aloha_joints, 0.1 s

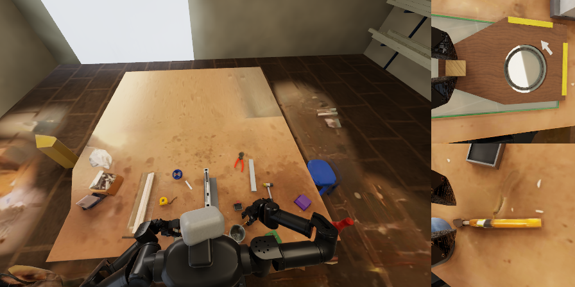R joints -71 -88 101 -136 -179 -20 -56, 246 -266 69, -9 24 -97, -91 -40 -1, 32. L joints 29 56 -10 -142 -19 41 -64, 214 189 24, 1 -42 -91, -100 -2 0, 20. Camera -49 -51 1307, 63 -3 -78, -6 -100 -1
[0.499, 0.979, -0.170, -2.476, -0.326, 0.720, -1.112, 0.22, -1.232, -1.535, 1.758, -2.377, -3.128, -0.350, -0.981, 0.35]

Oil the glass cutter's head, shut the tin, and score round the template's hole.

[0.497, 0.979, -0.174, -2.472, -0.328, 0.726, -1.114, 0.09, -1.081, -1.544, 1.621, -2.407, -3.130, -0.403, -0.958, 0.34]
